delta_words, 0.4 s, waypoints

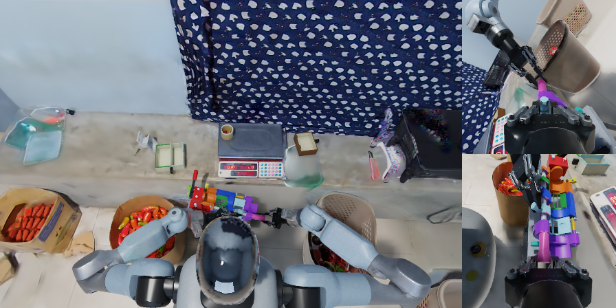R 150 1280 424, -57 78 25, 19 -17 97, 25. L 41 1247 421, 91 37 19, -24 83 -50, 18. Camera 1334, 0 85 52, 100 0 0

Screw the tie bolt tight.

R left 1 up 1 away 3 tipnear 17 ccw 3 tipleft 3 close 25 L right 0 tipaway 0 close 1
